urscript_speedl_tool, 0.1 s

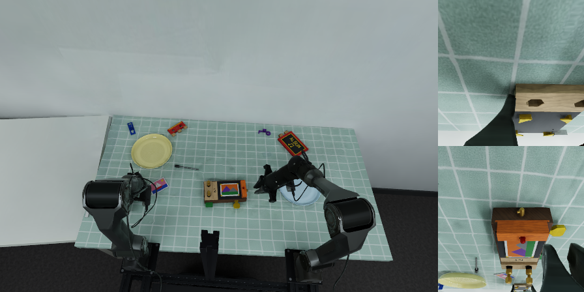R 177 929 379, -50 87 -3, 5 0 -100, 16. L -369 1009 349, -50 87 -1, 1 0 -100, 80. Camera 1025, 2 85 53, 100 -3 0

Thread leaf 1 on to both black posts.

speedl(in_tool([0.000, 0.000, 0.000, 0.00, 0.00, 0.00]), a=5) # right
rq_move(215) # right
speedl(in_tool([-0.013, 0.000, -0.019, 0.00, 0.01, -0.03]), a=5) # left
rq_move(80) # left
